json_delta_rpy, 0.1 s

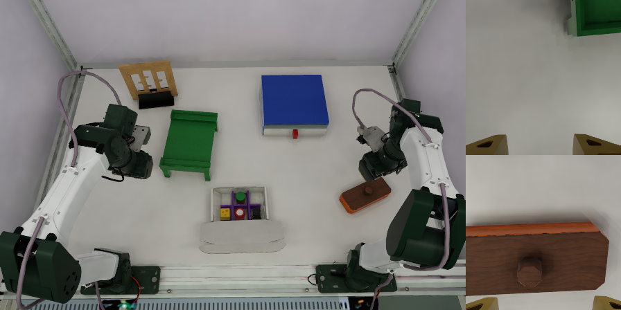R 255 -371 120, 10 0 -99, 39 -92 4, 43. L 249 257 154, 25 -4 -97, -18 -98 0, 31. Camera -168 6 954, 50 0 -87, -1 -100 -1

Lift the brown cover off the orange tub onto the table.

{"right": {"position": {"x": 0.0, "y": 0.0, "z": -3.2}, "rotation": {"roll": 0.0, "pitch": 0.1, "yaw": 0.1}, "grip": 0.45}}
